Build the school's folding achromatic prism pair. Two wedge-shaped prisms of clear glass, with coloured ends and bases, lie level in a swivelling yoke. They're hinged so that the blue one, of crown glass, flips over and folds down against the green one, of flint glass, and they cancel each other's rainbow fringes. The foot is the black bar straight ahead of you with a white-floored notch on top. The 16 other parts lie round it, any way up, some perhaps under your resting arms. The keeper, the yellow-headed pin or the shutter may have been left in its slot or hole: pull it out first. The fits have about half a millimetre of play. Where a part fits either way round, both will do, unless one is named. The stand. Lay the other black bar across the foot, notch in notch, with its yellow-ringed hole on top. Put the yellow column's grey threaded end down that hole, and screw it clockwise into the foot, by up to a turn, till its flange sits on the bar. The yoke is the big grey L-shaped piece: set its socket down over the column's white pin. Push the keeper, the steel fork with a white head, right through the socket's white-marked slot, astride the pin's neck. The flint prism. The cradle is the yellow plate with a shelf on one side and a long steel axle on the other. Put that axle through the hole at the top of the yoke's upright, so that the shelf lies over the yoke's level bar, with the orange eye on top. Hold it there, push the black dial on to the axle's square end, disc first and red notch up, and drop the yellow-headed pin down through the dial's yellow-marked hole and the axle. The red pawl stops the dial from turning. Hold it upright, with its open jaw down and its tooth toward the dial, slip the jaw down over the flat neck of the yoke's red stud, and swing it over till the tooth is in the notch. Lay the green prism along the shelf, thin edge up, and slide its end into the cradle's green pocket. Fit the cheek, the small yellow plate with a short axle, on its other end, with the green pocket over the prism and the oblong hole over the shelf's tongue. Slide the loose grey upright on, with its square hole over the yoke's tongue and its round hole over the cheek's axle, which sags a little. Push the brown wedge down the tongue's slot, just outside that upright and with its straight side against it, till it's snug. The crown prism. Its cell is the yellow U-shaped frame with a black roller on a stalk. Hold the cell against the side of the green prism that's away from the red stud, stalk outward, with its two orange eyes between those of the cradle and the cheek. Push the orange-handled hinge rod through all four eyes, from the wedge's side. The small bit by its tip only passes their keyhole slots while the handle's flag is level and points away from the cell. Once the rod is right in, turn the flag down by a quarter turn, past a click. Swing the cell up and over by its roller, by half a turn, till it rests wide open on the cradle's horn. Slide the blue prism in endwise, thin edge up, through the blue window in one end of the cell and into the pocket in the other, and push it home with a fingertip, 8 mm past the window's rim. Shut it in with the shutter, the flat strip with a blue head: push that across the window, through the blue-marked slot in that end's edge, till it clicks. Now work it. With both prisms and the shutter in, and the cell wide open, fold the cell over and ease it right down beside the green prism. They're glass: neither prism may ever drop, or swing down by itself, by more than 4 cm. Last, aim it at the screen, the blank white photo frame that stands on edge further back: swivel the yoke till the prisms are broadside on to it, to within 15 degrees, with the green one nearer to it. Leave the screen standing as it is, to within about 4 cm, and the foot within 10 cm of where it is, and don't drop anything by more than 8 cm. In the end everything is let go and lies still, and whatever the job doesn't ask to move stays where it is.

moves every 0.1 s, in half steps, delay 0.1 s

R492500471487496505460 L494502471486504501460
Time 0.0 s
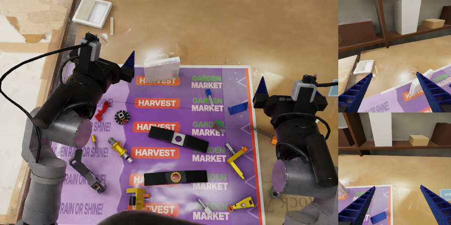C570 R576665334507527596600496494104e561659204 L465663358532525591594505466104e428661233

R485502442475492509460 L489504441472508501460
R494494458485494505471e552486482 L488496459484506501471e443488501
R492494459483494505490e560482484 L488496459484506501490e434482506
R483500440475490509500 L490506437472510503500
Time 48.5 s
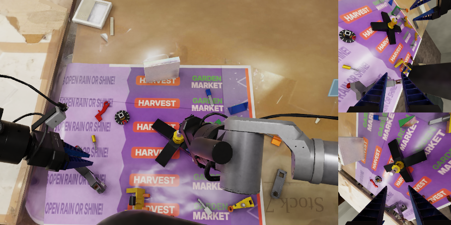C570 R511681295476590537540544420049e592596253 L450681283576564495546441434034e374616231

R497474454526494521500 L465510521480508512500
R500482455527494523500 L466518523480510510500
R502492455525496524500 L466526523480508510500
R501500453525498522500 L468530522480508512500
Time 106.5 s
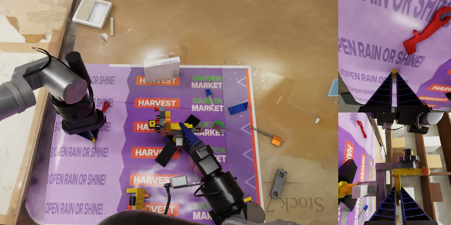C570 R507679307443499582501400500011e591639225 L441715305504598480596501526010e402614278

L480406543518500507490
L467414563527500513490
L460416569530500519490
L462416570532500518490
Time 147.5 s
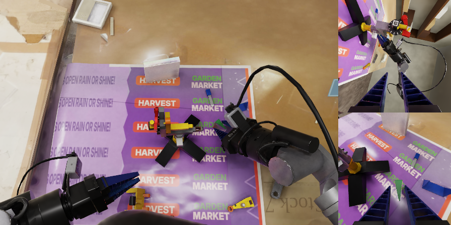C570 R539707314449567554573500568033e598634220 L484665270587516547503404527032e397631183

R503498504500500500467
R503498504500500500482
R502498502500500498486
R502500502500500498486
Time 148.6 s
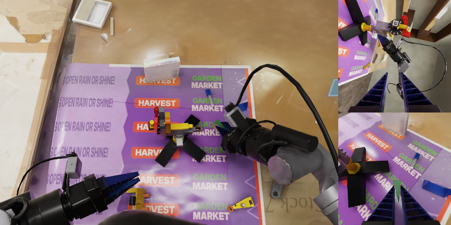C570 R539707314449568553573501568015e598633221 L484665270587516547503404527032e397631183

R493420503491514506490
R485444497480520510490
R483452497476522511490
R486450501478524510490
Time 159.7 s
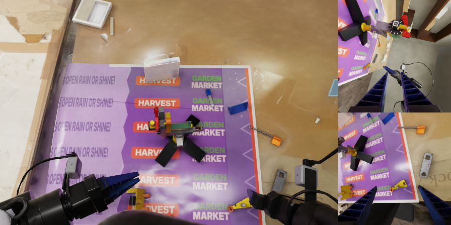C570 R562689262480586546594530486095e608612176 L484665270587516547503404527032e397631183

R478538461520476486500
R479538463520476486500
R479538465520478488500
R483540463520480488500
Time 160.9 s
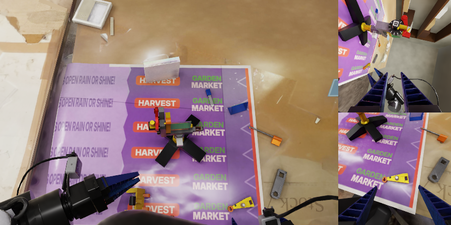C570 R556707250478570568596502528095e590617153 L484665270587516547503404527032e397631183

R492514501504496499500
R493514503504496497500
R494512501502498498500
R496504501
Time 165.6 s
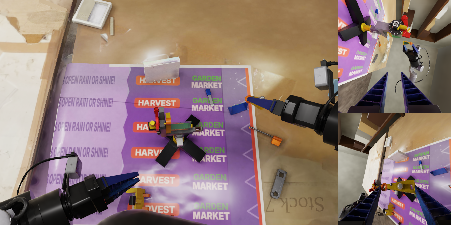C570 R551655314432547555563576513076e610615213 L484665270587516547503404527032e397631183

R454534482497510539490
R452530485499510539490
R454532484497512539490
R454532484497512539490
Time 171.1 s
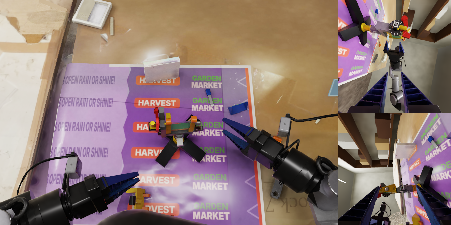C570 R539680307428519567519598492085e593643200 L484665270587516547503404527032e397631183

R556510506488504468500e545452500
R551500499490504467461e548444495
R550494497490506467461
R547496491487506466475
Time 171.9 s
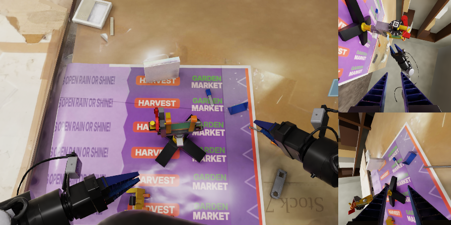C570 R563683307456562565560574470047e612614203 L484665270587516547503404527032e397631183

R545498491489504465500e510458512
R538496485491504465500
R537494483498506466500
R529498472502508467500
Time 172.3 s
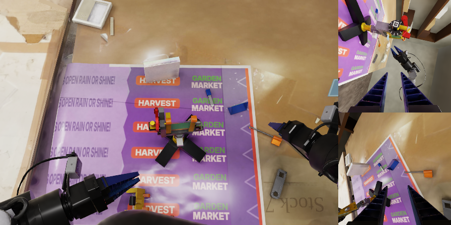C570 R574683304478575562575554462047e614605205 L484665270587516547503404527032e397631183

R526498467504508467500
R521502459506506466500
R520506457508508466500
R504524448509504472500
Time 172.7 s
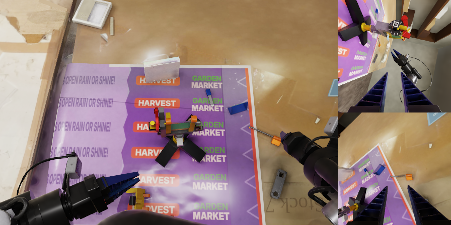C570 R583683298503576565584533457047e614605201 L484665270587516547503404527032e397631183

R495536444512502475500
R492538447507502482500
R486540448506500487500
R490542449511500484500
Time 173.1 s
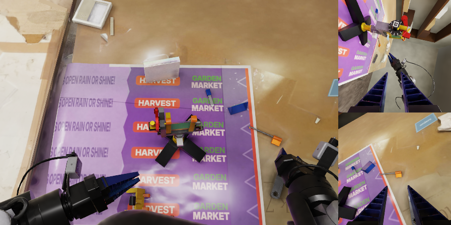C570 R584689288518568571588521458047e611615192 L484665270587516547503404527032e397631183

R488554437509502484500
R492538457504502489500
R494538456504502489500
R496536458509500484500
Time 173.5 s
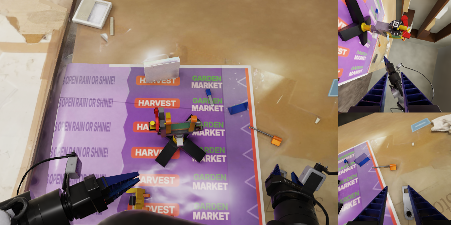C570 R582697279526560576590513459047e604624182 L484665270587516547503404527032e397631183

R492548447504500487500
R494536458506500489500e456528451
R495522474e469518467
R501522485501502496500
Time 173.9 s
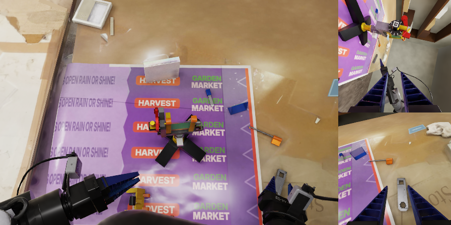C570 R581704271531553579591507460047e597631173 L484665270587516547503404527032e397631183

R506518497505502493500
R502526491503502495500
R501520494501500496500
R501518494502500498500
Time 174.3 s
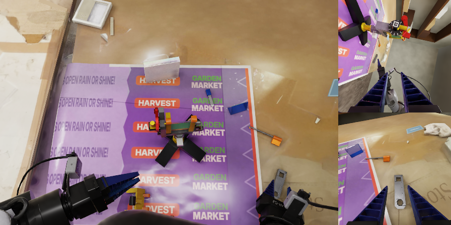C570 R582708270534549580591503459047e593634171 L484665270587516547503404527032e397631183

R499514496504500497500
R501516494
R501516494502500498500
R499510496
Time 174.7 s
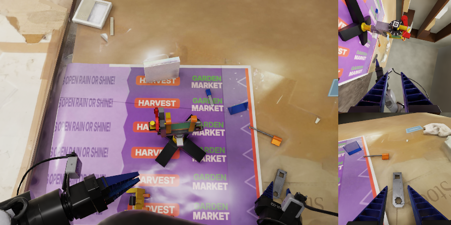C570 R583711269535547581591502459047e591636171 L484665270587516547503404527032e397631183

R497506496
hold
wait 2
R502506510502500498500
R505512517
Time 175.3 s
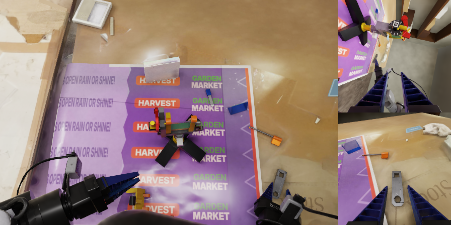C570 R583712269536546581591501459047e590636171 L484665270587516547503404527032e397631183

R508510521504498497500
R507508517
R507506513
R507504513
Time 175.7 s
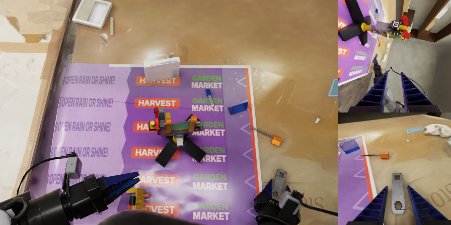C570 R584714272535544582592500460047e589639173 L484665270587516547503404527032e397631183

R507506515
R504504511
R503502507
R503502507
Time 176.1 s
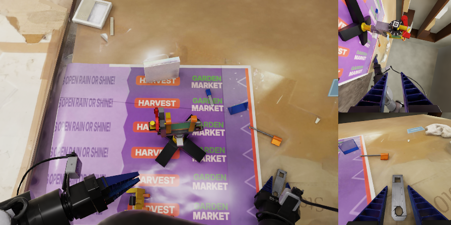C570 R585715274535544582592500460047e589640174 L484665270587516547503404527032e397631183

R503500507502502500460
R503498504502502500460
R502498502500500500468
R502498502500500500475
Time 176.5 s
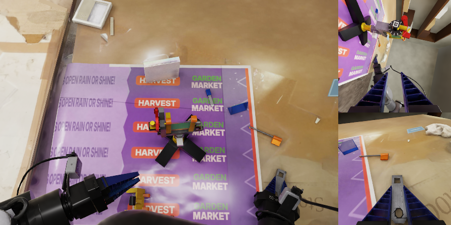C570 R585716275536544582592501460026e588640174 L484665270587516547503404527032e397631183

R502498502500500500475
R502498502500500500475
hold
hold
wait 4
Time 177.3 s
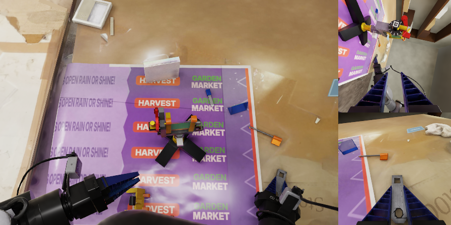C570 R585716275536544582592501460026e589639175 L484665270587516547503404527032e397631183

R495462505498502502490
R489426508495504507490
R475438519489512518490
R464468525483516526490
R458474535483516530490
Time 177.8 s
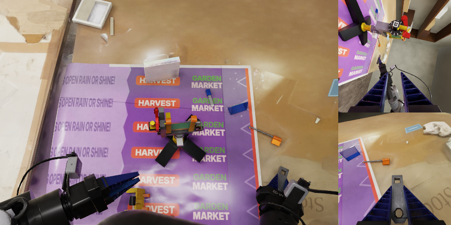C570 R582707276536555576589505454026e592637177 L484665270587516547503404527032e397631183

R459476532483516528490
R459476532485516527490
R461476532483518528490
R464476533483518528490
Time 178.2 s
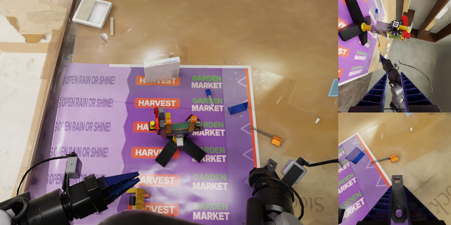C570 R573704281531572561580515441026e592642188 L484665270587516547503404527032e397631183

R464476535483516528490e473530570
R465478531481516526490e469526573
R465480531481520526490
R465480531483520528490
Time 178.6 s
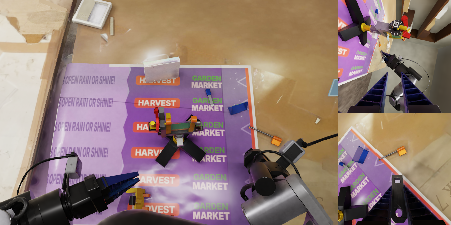C570 R565700286522586546568521429026e587648203 L484665270587516547503404527032e397631183

R465482529481518528490
R466482527481518526490
R465482529481518526490e498478574
R464482527479518528490e506470572
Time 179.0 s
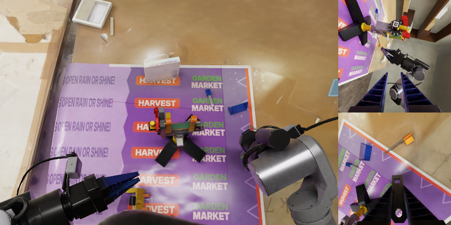C570 R556696292507595530553522418026e581649219 L484665270587516547503404527032e397631183

R469482528479518526490
R464484527479518526490
R462484526479518526490e496472554
R462484526479518528490e503464550
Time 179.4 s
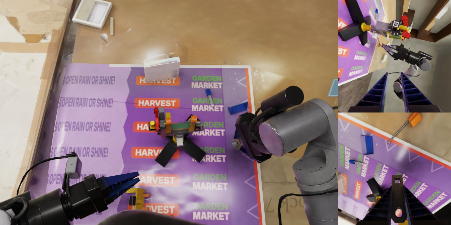C570 R548692297490598515538518409026e580644232 L484665270587516547503404527032e397631183

R468484526479518526490
R464484525479520526490
R462484526479518528490
R464484523479516526490e499464539
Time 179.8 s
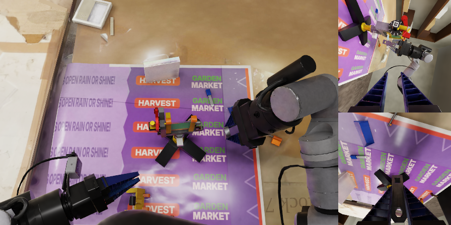C570 R540689302471596503523510403026e578638241 L484665270587516547503404527032e397631183

R467486520480516524490e506462533
R482494514487512515490
R482500503493506507490
R478498500
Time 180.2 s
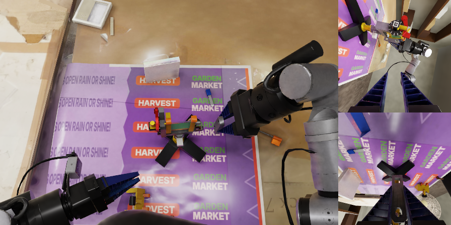C570 R534686306457590496512502401026e578633247 L484665270587516547503404527032e397631183

R478498500e511484506
R482498501498500500490e516480507
R489502498
R485502499498500500490
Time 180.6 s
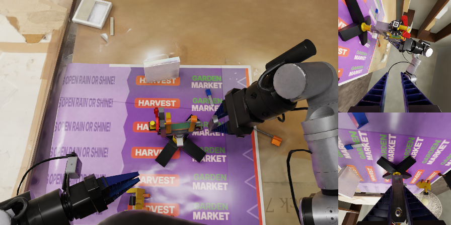C570 R531685306456589496512501401026e579631248 L484665270587516547503404527032e397631183

R484502499498500502490
R487500498e509490502
R493500497e511488502
hold
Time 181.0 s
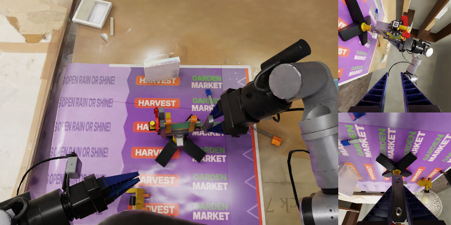C570 R528685306454589495511500401026e579630248 L484665270587516547503404527032e397631183

hold
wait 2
R492500500498502502490
R487498498499502504490
R487498498
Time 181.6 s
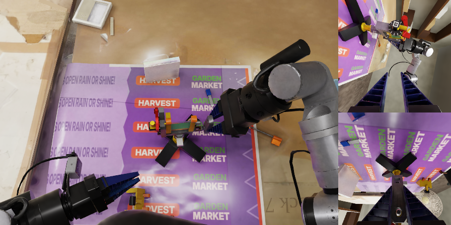C570 R527685306454589495511500401026e579630248 L484665270587516547503404527032e397631183

R487500498
R485500497e507490503
R489502498e509488502
R494502499
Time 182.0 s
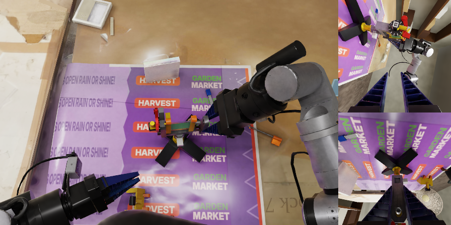C570 R524685305452588495511500401026e579630248 L484665270587516547503404527032e397631183

R487500498
R489500498
R489502498
R483502497
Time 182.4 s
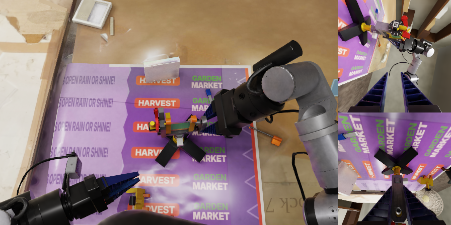C570 R523685305453588495510500401026e580629249 L484665270587516547503404527032e397631183

R485502497
R485502497e503492504
R483502497e503492506
R489502496
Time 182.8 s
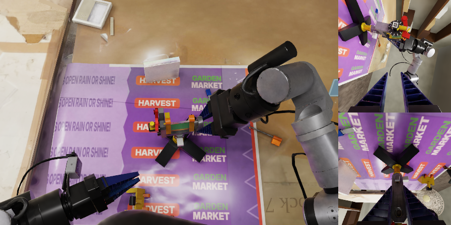C570 R520685305453588495510500401026e579629249 L484665270587516547503404527032e397631183

R491502498
R491502498
R491502498
R493502497
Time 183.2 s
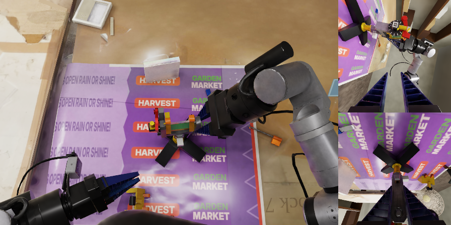C570 R519685305453588495510500401026e579628250 L484665270587516547503404527032e397631183

R493502497
R500500500
hold
hold
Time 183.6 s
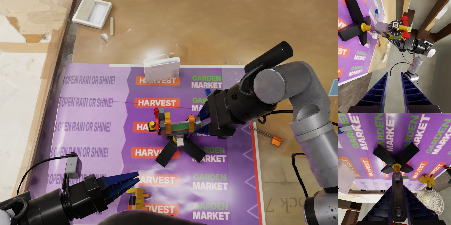C570 R519685305453588495510500401026e579628250 L484665270587516547503404527032e397631183

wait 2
R500500500500500500520
R500500500500500500520
R500500500500500500516
hold
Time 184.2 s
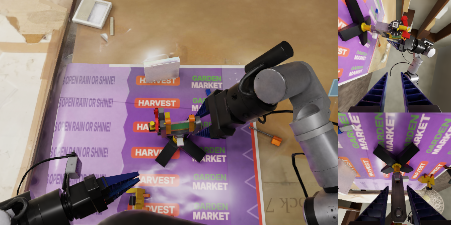C570 R519685305453588495511500401044e579628250 L484665270587516547503404527032e397631183

hold
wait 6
R515472501
R529444503
R522414500502498500500
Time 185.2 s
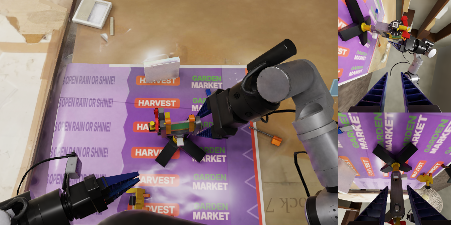C570 R521681305453588494511499401044e580627250 L484665270587516547503404527032e397631183

R508400490502494500500
R498392488502492500500
R496390489502492500500e520432519
R488404470502484500500e521432514
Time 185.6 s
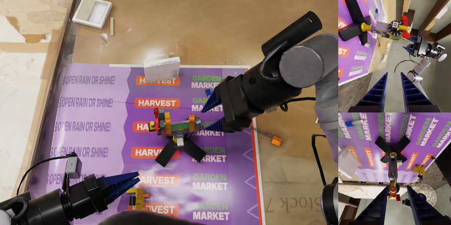C570 R522660302453588492515499401044e584619252 L484665270587516547503404527032e397631183

R486424450502476498500
R481462434500470498488
R479488435502468498488
R485500452502476498493e514478497
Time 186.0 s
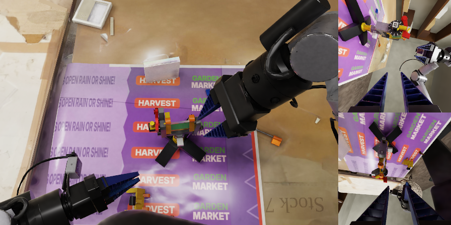C570 R519647292455588485532500405037e586610255 L484665270587516547503404527032e397631183

R484502448500476500500e516472497
R486504439500472498500
R484504450500478498500
R484502450500476498500
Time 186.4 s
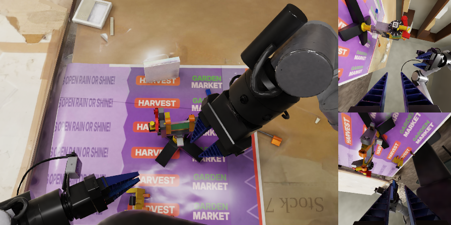C570 R515647281459588477549500413033e588607254 L484665270587516547503404527032e397631183

R480500437500470500500e503472504
R482500448500476500500e509464502
R489504453502478498500
R482502438500472498500
